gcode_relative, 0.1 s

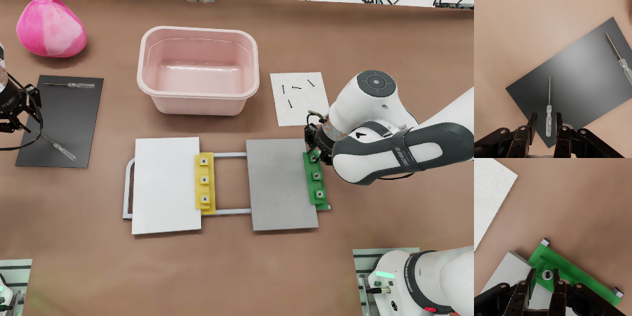R 336 -329 55, 0 0 -100, -81 -59 0, 25. L 399 419 118, 0 0 -100, 80 -60 1, 27. Camera 10 -9 859, 37 -11 -92, -4 -99 10

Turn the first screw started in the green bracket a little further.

T1 G91 G1 X-0.2 Y-0.4 Z0.2 A0.0 B0.0 C0.0 S24.9
T2 G91 G1 X0.0 Y0.0 Z0.0 A0.0 B0.0 C0.0 S27.3
